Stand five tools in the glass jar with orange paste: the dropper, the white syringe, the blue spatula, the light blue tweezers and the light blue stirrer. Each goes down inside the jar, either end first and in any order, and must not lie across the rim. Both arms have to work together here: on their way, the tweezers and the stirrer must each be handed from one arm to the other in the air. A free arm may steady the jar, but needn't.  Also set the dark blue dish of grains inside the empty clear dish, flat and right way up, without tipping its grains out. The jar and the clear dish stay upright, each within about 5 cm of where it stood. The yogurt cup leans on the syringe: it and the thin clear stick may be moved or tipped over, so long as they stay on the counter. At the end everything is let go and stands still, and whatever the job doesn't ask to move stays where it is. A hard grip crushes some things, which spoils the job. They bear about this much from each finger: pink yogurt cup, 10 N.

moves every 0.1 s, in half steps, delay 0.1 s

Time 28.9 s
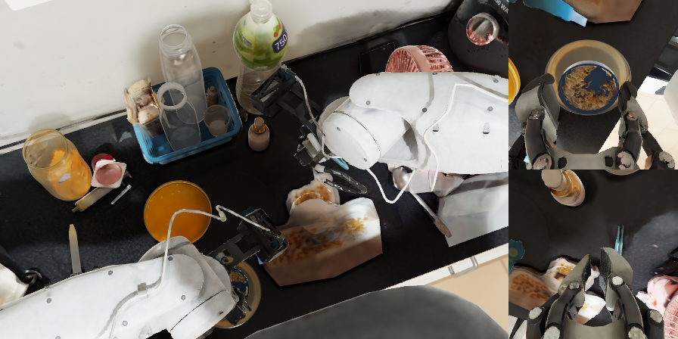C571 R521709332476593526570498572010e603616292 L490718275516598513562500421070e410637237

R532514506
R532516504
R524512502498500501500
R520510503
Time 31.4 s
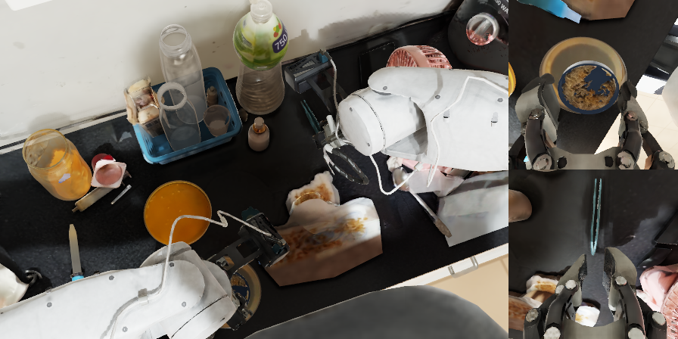C571 R531715340483594531587499549019e605621292 L491718273516598513562500421070e410637236

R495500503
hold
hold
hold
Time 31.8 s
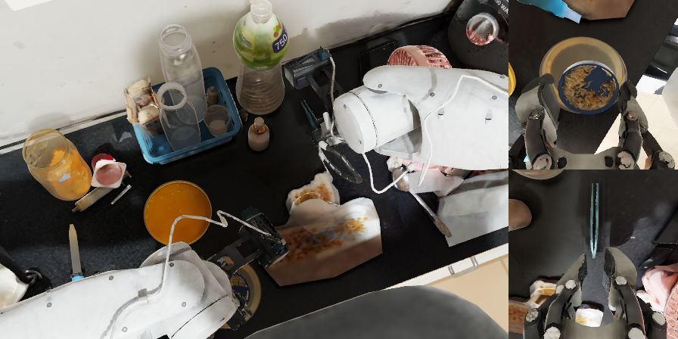C571 R530715341484594532589499545019e604622292 L491718273516598513562500421070e410637236

R498514500 L500508500
R496526501 L500514500
R498524500 L500514498
R498520501 L500514498
R497518503 L500516500
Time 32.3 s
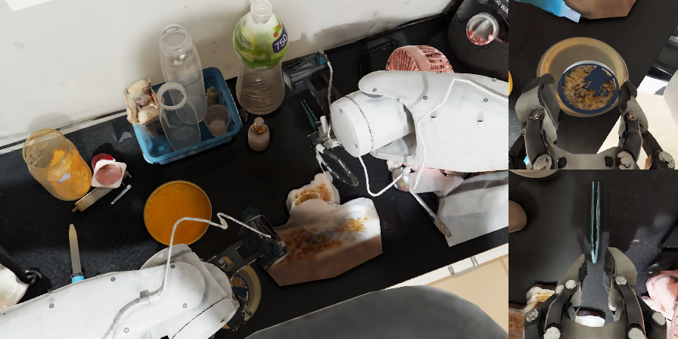C571 R530719341485593532589499545019e603623293 L491720273516598513562501421070e410638236

R498518501 L500518500
R498514501 L502516500
R498512501 L502512500
R498512501 L500506500
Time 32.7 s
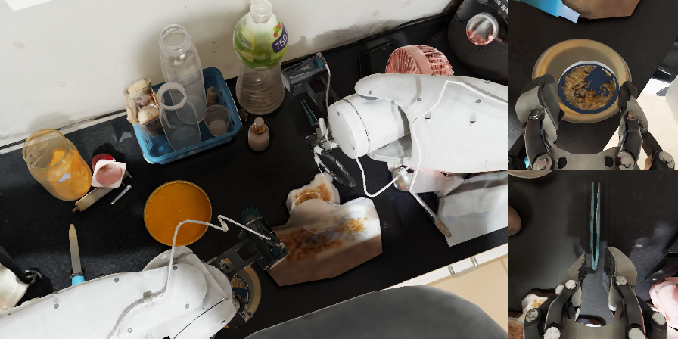C571 R529722342485594532589499545019e602625294 L491723273516598513562501421070e410639236

R498512501
R498512501
R498506501
hold
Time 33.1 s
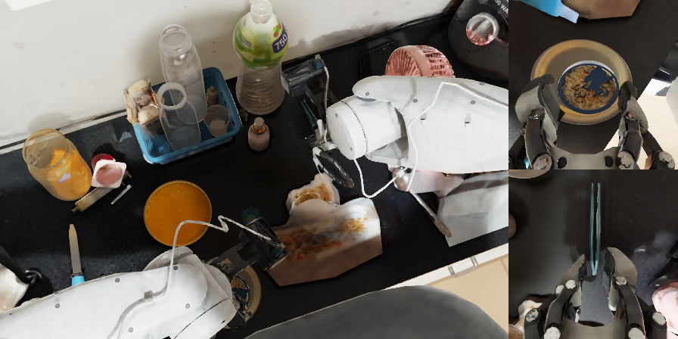C571 R529724342485594532589499545019e601626294 L491723273516598513562501421070e410639236

hold
hold
R498500500500500502487 L500500500498500500514
R498500500500500500487 L500500500498500500505
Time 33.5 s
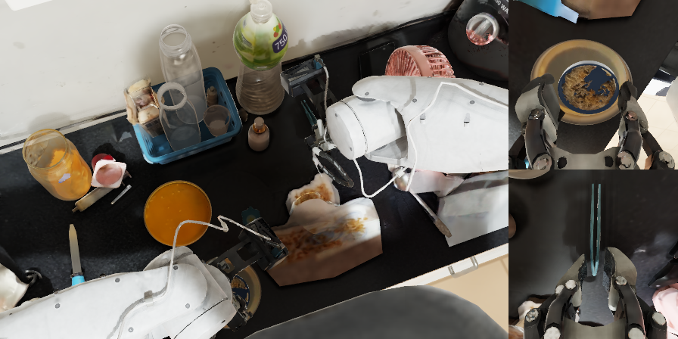C571 R529724342484593532589500545014e601626294 L491723273516598513562500421072e410639236

R500500500500500500493
hold
hold
hold
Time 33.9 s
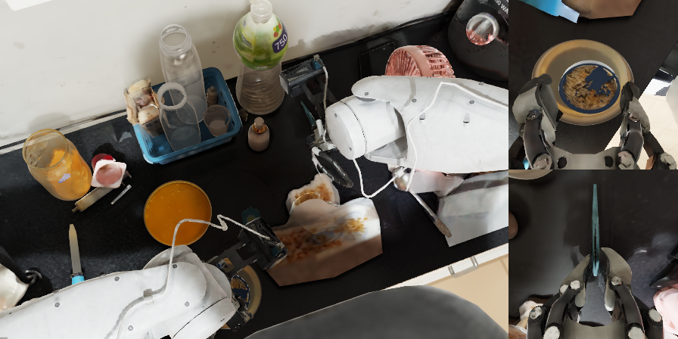C571 R529724342484593532589500545008e601626294 L491723273516598513562500421075e410639236

hold
R500478500 L500480500
R500456500 L500458500
R498456501511498507500 L495438511500502502500
R494470501522494512500 L487430519497504503500
R498484493520494511500 L486434523498504501500
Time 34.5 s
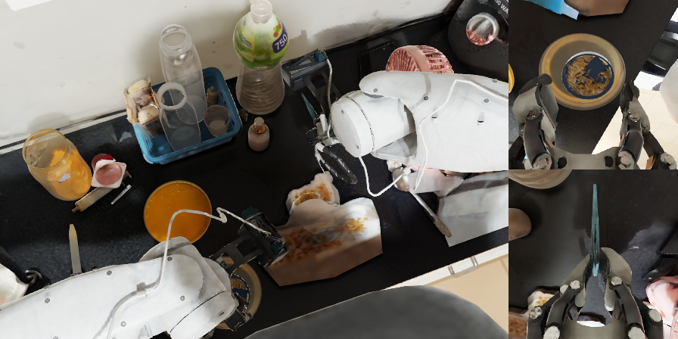C571 R528718343481591537589500546008e604624293 L490715273515598509561498421075e410636236

R492484490520494511500 L479440536
R488480489522494512500 L473444543498500500500
R487484486518492513500 L470448546498498500500e500456500
R483484484518492513500 L471450551498496500500e502454500
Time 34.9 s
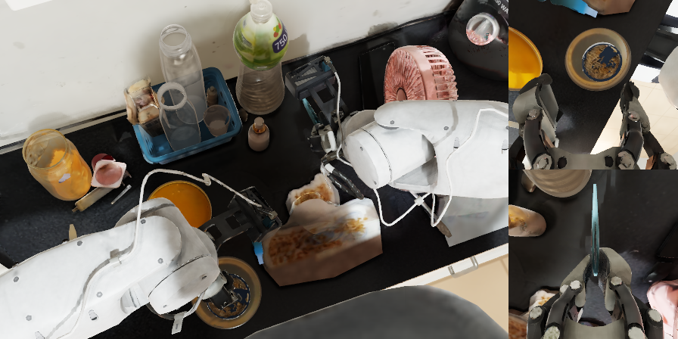C571 R526713342471582549586500550008e611626290 L486703278516599506559495420075e409630236

R480480481519494513500e515502491 L468450554499496498500
R477482476520494511500e510502494 L471456551
R471478474520492511500 L473456553499496496500
R462476470519492513500 L474454555498496493500e509462504
